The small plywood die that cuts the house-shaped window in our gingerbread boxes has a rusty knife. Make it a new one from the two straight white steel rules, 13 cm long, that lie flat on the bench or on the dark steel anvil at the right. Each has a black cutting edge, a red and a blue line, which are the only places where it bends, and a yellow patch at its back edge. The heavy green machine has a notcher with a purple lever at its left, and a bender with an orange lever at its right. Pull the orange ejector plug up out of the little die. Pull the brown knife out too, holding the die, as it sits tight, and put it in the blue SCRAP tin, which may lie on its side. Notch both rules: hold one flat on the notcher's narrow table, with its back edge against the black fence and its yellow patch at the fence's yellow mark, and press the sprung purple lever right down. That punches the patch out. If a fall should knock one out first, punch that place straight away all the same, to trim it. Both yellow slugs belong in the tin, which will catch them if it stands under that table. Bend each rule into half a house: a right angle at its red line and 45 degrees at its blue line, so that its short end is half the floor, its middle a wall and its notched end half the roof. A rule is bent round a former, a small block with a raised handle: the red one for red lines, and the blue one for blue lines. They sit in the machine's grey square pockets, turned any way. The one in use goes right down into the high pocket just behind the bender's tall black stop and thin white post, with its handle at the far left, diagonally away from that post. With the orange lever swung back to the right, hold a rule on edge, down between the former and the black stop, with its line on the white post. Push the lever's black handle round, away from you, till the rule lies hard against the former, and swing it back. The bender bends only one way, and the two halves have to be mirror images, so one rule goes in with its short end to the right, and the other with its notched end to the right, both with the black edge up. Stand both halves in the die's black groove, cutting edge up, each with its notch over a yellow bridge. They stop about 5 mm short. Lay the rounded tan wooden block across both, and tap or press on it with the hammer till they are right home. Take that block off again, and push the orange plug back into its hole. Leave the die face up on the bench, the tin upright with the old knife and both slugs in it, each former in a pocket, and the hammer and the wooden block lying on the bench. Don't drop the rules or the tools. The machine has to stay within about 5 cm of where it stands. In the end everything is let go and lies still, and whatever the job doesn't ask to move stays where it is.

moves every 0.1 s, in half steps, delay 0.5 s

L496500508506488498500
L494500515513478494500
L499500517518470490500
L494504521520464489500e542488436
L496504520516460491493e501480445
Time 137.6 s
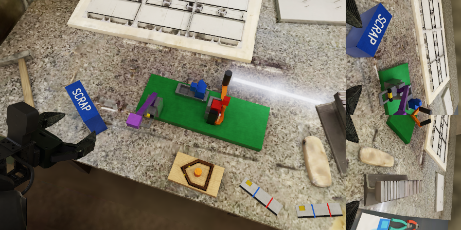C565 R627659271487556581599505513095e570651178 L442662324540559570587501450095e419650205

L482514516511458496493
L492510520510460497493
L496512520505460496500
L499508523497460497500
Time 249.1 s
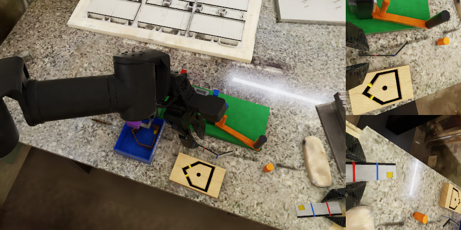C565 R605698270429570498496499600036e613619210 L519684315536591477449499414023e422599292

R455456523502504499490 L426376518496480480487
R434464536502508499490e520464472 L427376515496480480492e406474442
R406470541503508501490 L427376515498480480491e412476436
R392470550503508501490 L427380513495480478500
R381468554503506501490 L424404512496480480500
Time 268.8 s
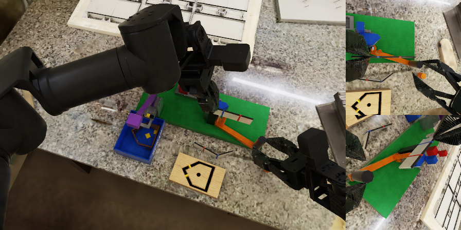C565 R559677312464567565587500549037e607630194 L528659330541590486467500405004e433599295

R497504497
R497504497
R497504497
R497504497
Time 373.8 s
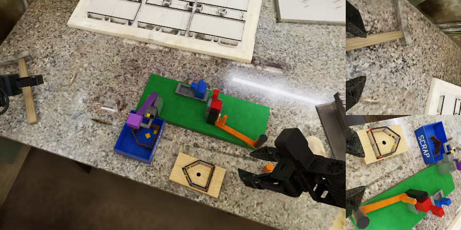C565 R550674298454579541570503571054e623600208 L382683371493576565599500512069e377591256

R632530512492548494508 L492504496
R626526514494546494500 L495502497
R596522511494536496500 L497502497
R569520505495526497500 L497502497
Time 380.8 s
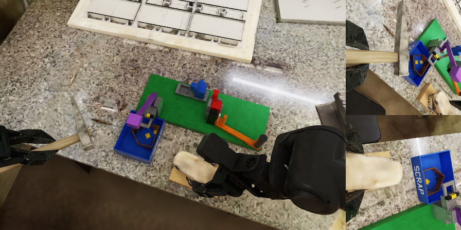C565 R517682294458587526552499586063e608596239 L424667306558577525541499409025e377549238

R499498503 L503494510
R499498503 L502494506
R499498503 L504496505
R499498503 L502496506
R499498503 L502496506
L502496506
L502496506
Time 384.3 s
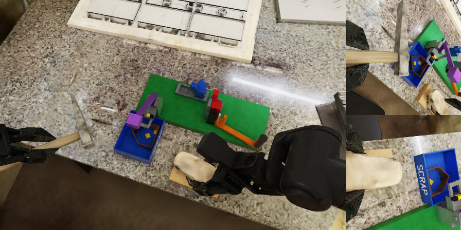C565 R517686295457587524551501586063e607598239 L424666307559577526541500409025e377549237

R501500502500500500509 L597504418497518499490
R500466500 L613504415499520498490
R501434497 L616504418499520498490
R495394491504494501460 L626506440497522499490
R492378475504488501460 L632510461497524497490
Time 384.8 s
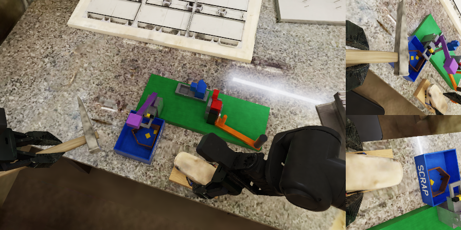C565 R517686294458587524551501586077e607597240 L431666302560576525537501407025e377547237

R493390477506486500460e514424498 L639512495501522496490
R498410486506486500460e511428496 L642516515501522496490
R508454504504488499460 L642514529503522495490
R513486521504490499471 L641510538502520493490
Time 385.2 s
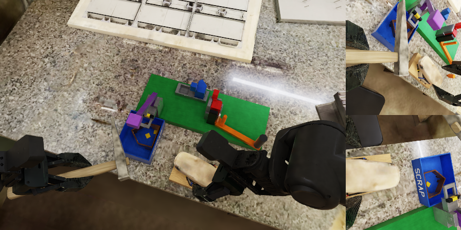C565 R516678292457588522550503587080e608594240 L452667288562577517525501403025e378549239

R517522534502492499479 L619510537502514493490
R519542544500494500492 L605506531502510493490
R514534525 L560520516501506496490
R504514505 L531530505
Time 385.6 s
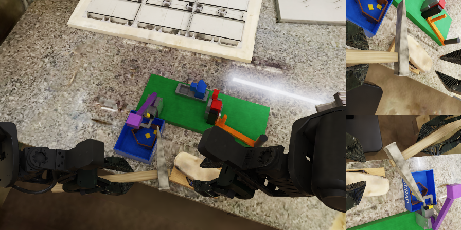C565 R514660287454587520541501591029e611583239 L477671287564577506509500400025e375572249

L506526498
L504510494
L506502494
L504502494
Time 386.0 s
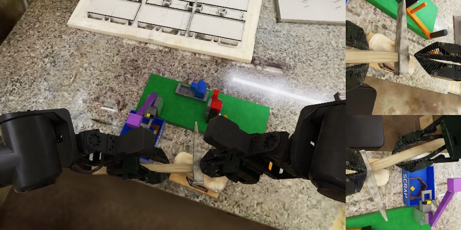C565 R518663294453586518536500593000e610582239 L498674293566575501500501400025e383608257

L504502494
L503502497
L503502497
L503502497
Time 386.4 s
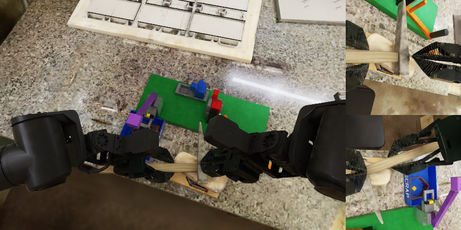C565 R518664294453587518536500593000e610583240 L500677294566575501499501400025e385612257

L503502495
L503502495
L503500497
L503502497
L503502497
L503502497
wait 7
R500518500 L498506501
R499538498 L497512503
R500546494 L497516503
R500542494 L498516501
R499528498 L499510498
R499520496 L499506496
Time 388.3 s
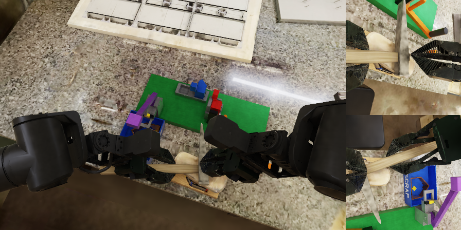C565 R518664294453587518536500593000e610583240 L500678294566575500499501400025e385613257

R499516498 L499504496
R502516499 L499504496
R502518499 L497506497
R503520497 L497508497
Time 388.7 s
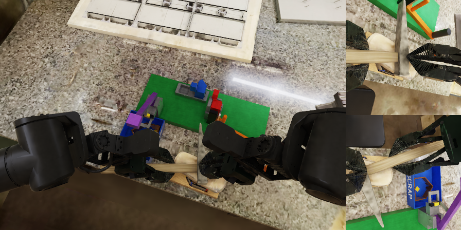C565 R518671294453587518536500593000e610586240 L500680295567575500499501400025e385613257

R504518492 L497508497
R508518491 L499506496
R508518491 L499504496
R507518489 L499504496
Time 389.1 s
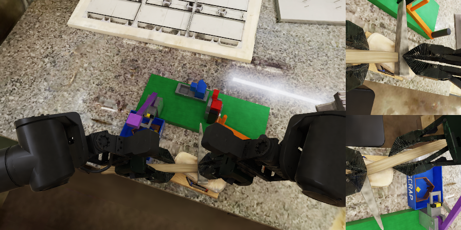C565 R517673295453586518536500593000e609588240 L500680295567574500499501400025e385613257

R509518489 L499504496
R509516489 L499504496
R509516489 L499504496
R509516489 L499502498
R509516489 L497502499
R510516491
R508516491
R508516491
R510516491
R510520491 L499504498
R508522491 L499508498
R509526489 L499506498
R510524492
R510522492
R512520492
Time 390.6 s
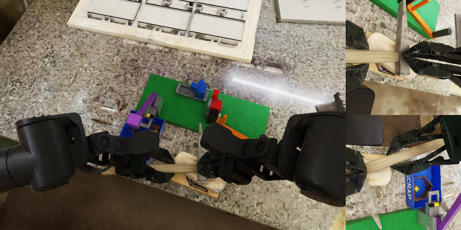C565 R516673296452586519536499593000e609588240 L500681294567575500499501400025e385613257

R511520490
R511520490
R512520492
R512520492
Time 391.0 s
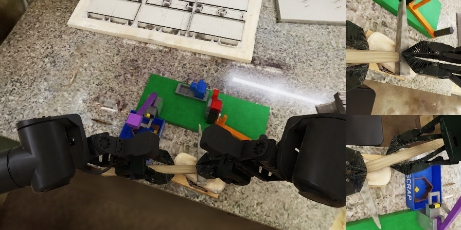C565 R516674295452585519535499593000e609589240 L500682294566575500499501400025e385614257

R511520490
R511520490
R511520490
R511520490
R511520490
R511520490
R511520490
R511522490
R511524490
R511524490
R513524489
R513524489
R513524489
R513524489
R513524489
R513524489
R513524489
R513524489
R515524489
R515524489
R515524489
R515524489
R517502486
R518482486
R523456486
R520434498
R516422505 L498468501
R516426505 L496434501
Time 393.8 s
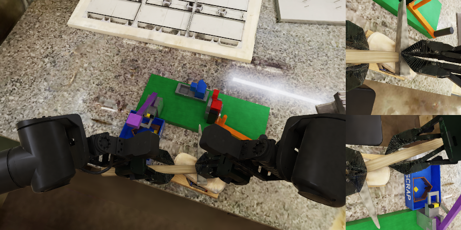C565 R516674296451585519536499593000e609588240 L500682294566575500499501400025e385614257

R510452505e508464491 L486392515
R503478510e503476497 L472374524
R501494504 L461368534e478440503
L457370535e480444498
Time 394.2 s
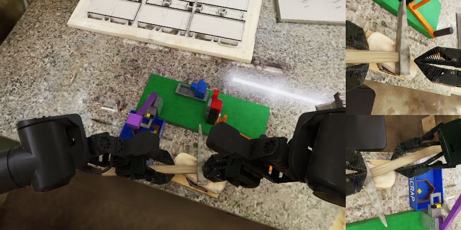C565 R520667292453587516536502593000e611584238 L500681294566575499499500400025e385613257

R499496503 L445390539504498501490
R499496503 L432412543
R499496503 L415440555503496503490
R499496503 L400462560502496506490
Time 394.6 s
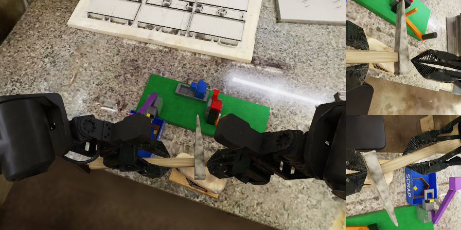C565 R521660292453587517536501593000e613579236 L496661295566575498499499400025e381603258

L378492565501494508490
L371506567497494505490
R497532503499510498540 L367506571499494503490
R495564504499520496540 L372502571501494502490
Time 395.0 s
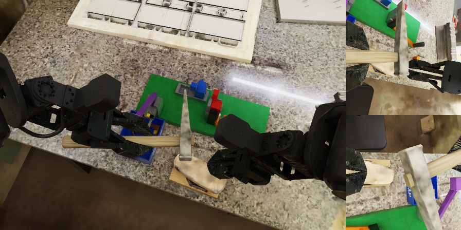C565 R522660292453587517536501593000e613578236 L486640301567574499498501400025e376586255

R493584492494522496540 L377510567501494504490
R492582488494522496540 L383518566501494502490
R492550490495512497540 L402540553498494501490
R492522490496502501540 L417560544498494501490
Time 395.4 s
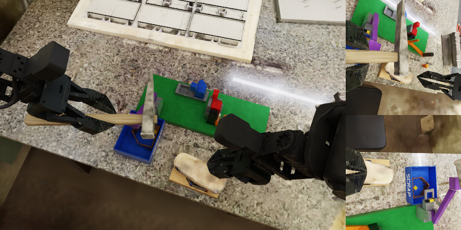C565 R522660293454587519538500593003e613579237 L464637313566575500498501400025e374562247

R497504499500500500532 L440588530
R499502498500500500520e499492503 L451608524
R499502496498500501510e499492503 L461626515498496501490
L464632514
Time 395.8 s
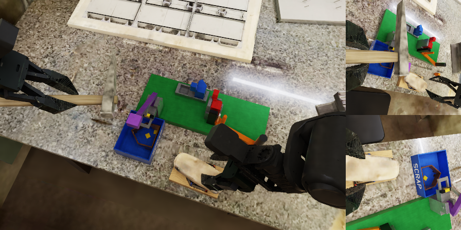C565 R521673293460588525551499586054e610586239 L441639326565576502500502400025e374564246

L467632515
L469632514498496501490
L477614512
L484596507
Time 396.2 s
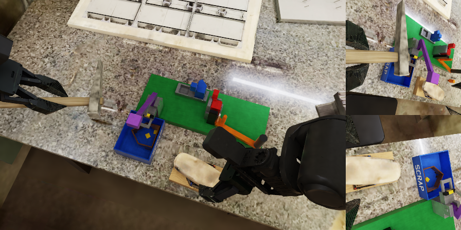C565 R521675293460588524552500586093e610587240 L429660332564577503501503400025e374580251

L492564507
L495546504
L497528503
L496524501
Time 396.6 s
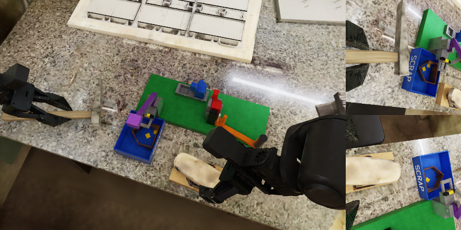C565 R520675293460588524552500586094e610586240 L424683335563578503502503400025e377597254

L498512501
L496508499
L494508496
L494508496
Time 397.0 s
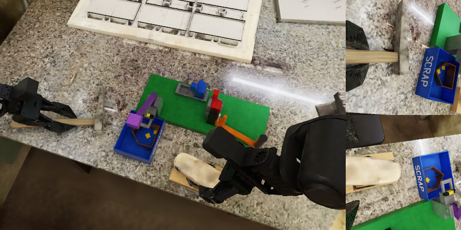C565 R520675293460588524552500586094e610586240 L422696335563577503502502400025e382608257

L494508496
L494508496
L494508496
L496508495
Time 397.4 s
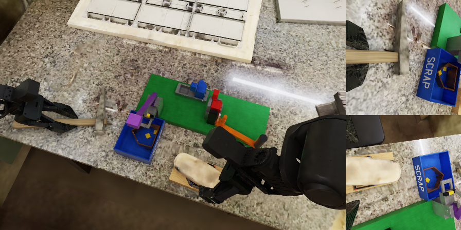C565 R520675293460588524552500586094e610587240 L423697336564577504502503400025e383609257

L496506495
L496506495
L496506495
L496506495
L496506495
L496506495
L497506497
L497506497
L497506497
L497506497
R491524505500502500485 L497506497498498501524
R480548511500502500485 L497506497498498501524
R482558504500500500487 L499504496498500501521
R489552497500500500494 L501496502500502500510
R495538497 L499472503
R497528497 L499446503
R497514499 L493418504
R499506498 L491406505
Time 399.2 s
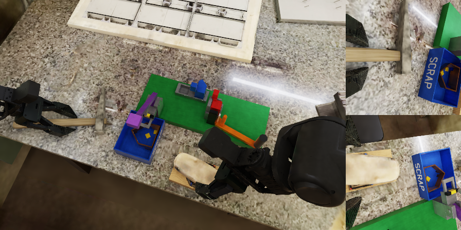C565 R519680294460588525552500585082e608589241 L422698335563577504504502400042e383609257

R498502501500500500460 L493416504
R500502500500500500460 L496432501
R500500500500500500460 L500462500
R500500500500500500460 L503482501
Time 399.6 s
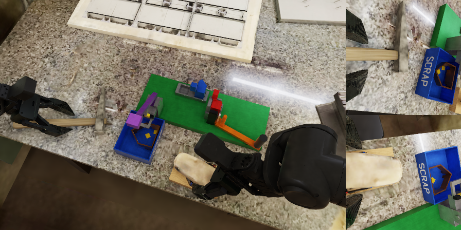C565 R518687294460588525553500585079e606593242 L421691335563577503504501400048e380604256

R500500500500500500460 L505494503
R500502500500500500460 L505492503
L503492503
L503492503
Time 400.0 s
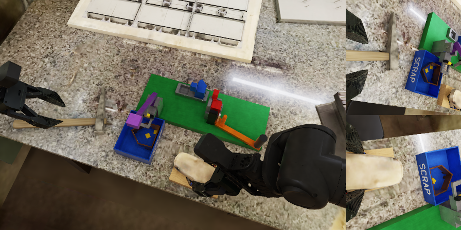C565 R517687294460588525552500585063e606593242 L419679335563578503504501400048e377595254

L504492505
L504492505
L503492503
L504492505
L504492505
L504492505
L504492505
L504492505
L503494503
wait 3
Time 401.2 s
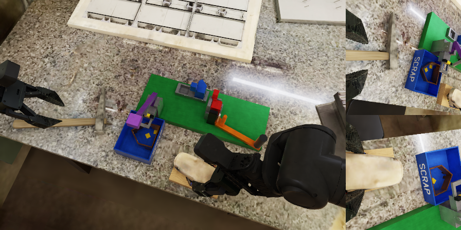C565 R517687294460588525552500585063e606593242 L419678335563578503503501400048e377595254

R499476498
R501452497
R511442503
R523450507
R554470491502494499490
R577482483503490501490
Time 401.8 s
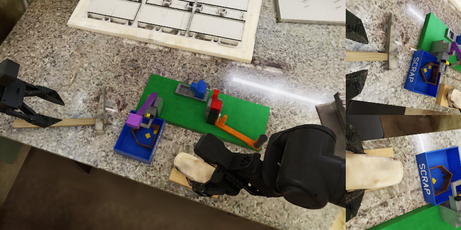C565 R518687293461589524553500585063e607592242 L420678335563577503503502400048e377595254

R606500478502490499490
R618512470500488500490e557464410
R624520466500488500490e549468406
R626522467501488497490
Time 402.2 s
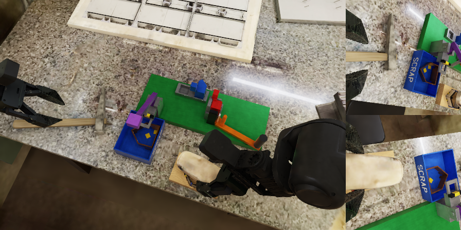C565 R521679292460589523551500586063e610588239 L420678335563577503503502400048e377595254

R624524468500488500490
R622526467500488500490
R611530472500492500490
R591530477500492500490
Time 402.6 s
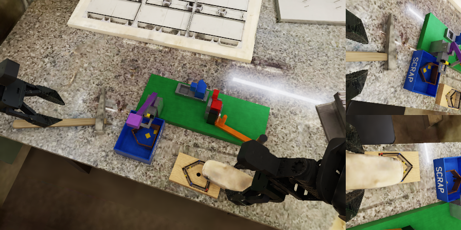C565 R540680287457588519542500591063e620584224 L420678335563577503503502400048e377595254

R558534485
R532540489
R509536495e497502516
R502532499e497500522
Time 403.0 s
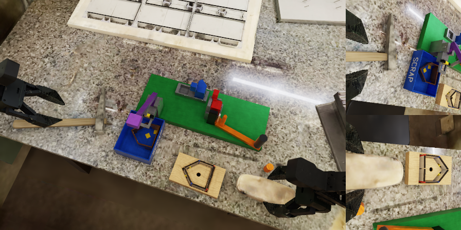C565 R563686280456588515531500595063e626583208 L420678335563577503503502400048e377595254

R499520504
R498516507
R496510501
R496502499
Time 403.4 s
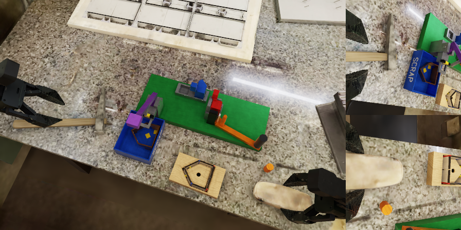C565 R574693277455588514529500596063e627584203 L420678335563577503503502400048e377595254

R496498501
R498498501
R498498501
R498496501
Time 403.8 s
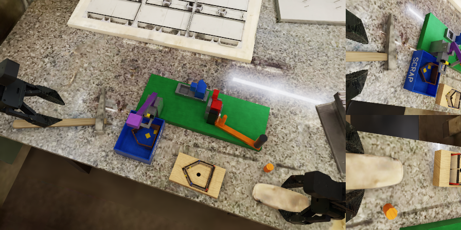C565 R575698277456589514529499596063e626585206 L420677335563577503503502400048e377595254

R498496501
R499498503
R499498503
R498496501
R498496501
R496498501
R499498503
R499496503
R499496503500500500524
R499498503500500500524
R499498503500500500522
R499496503501500502511
R499496503
hold
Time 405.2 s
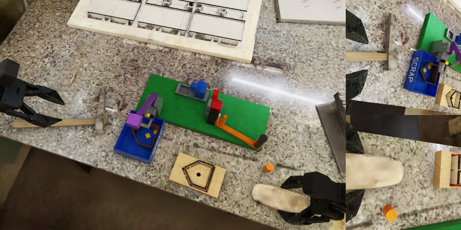C565 R574698277456589514529500596063e626585206 L420677335563577503503502400048e377595254

hold
hold
hold
hold
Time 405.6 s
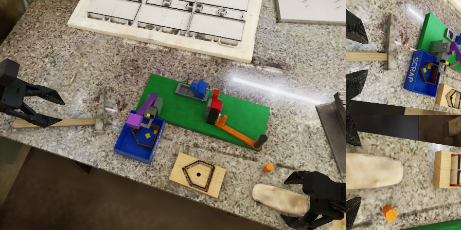C565 R574698277455588513528500596086e626585206 L420677335563577503503502400048e377595254

R504472501
R508444499
R507436521503502497490
R502440539503504497490
R489446569501506497467
R481452597501510496471
R478460595502508493479
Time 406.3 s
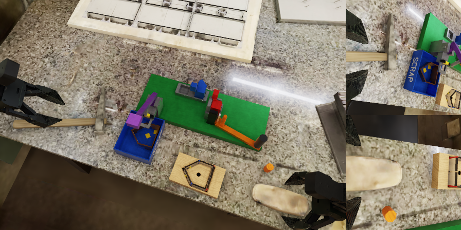C565 R574695276455588512528501596086e626584206 L420677335563577503503502400048e377595254

R480466582503504495492e477474573
R490482545e485480543
R500492519
hold
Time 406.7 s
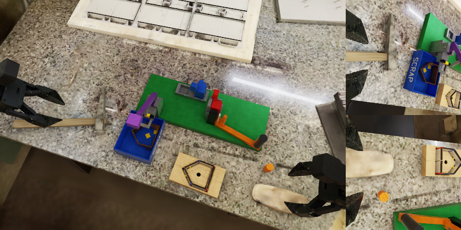C565 R574685285457589514533501594066e626580207 L420677335563577503503502400048e377595254

hold
hold
R495528504500500500484
R487554506498500501484
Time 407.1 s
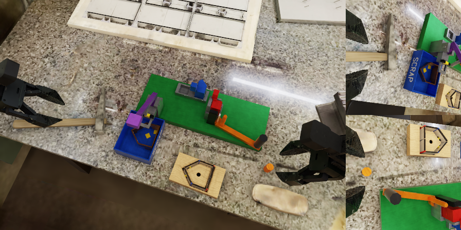C565 R571679298459590516536499593052e623577219 L420677335563577503503502400048e377595254

R486564496496500499488
R489556493498500501495
R494538496
R500530494
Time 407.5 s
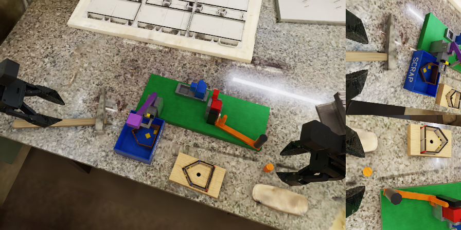C565 R571680298459590517536499593051e622577219 L420677335563577503503502400048e377595254

R499516498
R499508496
R499504498499500498464
R499502498499500498464
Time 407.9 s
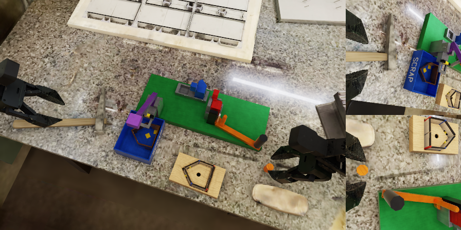C565 R569689299459590517536499593037e621581223 L420677335563577503503502400048e377595254

R497502499498498501473
R499500498498498501482
R500502500500500500482
R499502498500500500482
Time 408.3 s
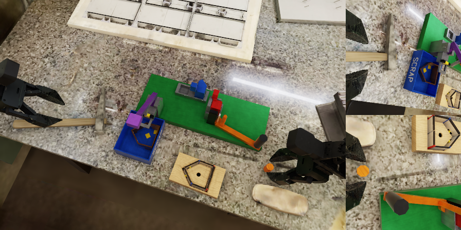C565 R569692299459590517536499593032e620582224 L420677335563577503503502400048e377595254

hold
hold
hold
hold
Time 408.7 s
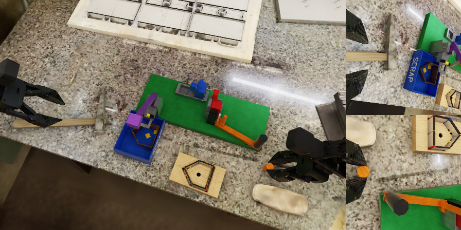C565 R569692299459590516536500593019e620582224 L420677335563577503503502400048e377595254

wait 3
R500472500
R500444500
R494426508
R487426511
R466442507
R451458505
R418472499
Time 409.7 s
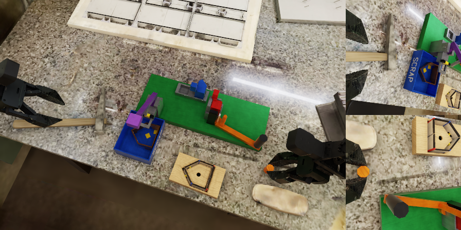C565 R569690297459590514536501593020e621581223 L420677335563577503503502400048e377595254

R396478496
R375480492e464478562
R373482491e456478571
R377486492
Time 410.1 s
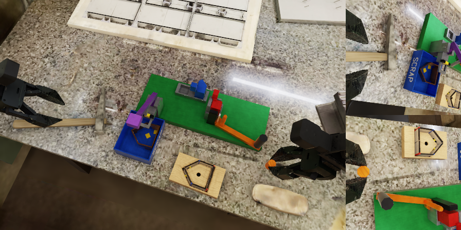C565 R565679297459590515537501593020e621576222 L420677335563577503503502400048e377595254

R380488493
R398498491
R419506491
R450524495
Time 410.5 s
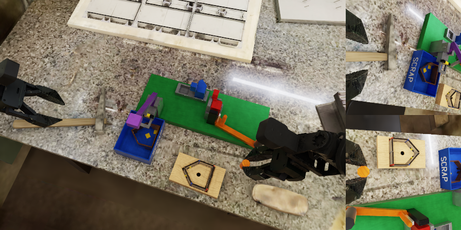C565 R544675296459590516538501593020e616573231 L420677335563577503503502400048e377595254

R463538497
R480550498e480520521
R491556497e482522516
R501536497
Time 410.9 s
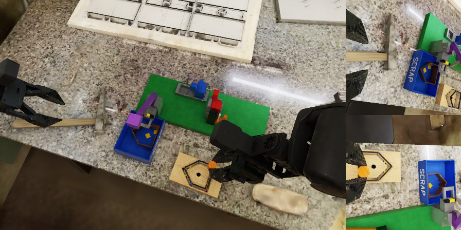C565 R524674295459590516536500593020e607573243 L420677335563577503503502400048e377595254

R499514498
hold
R497498503
hold
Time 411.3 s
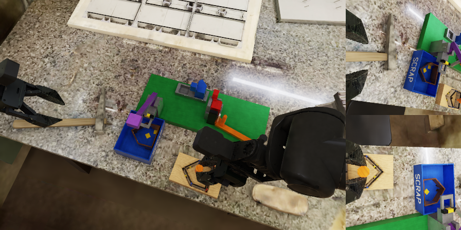C565 R517681294459590516536500593020e603576247 L420677335563577503503502400048e377595254

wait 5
R501502502
R503506501
R504510499
R505512496
R505510496
R505510496
R503512497
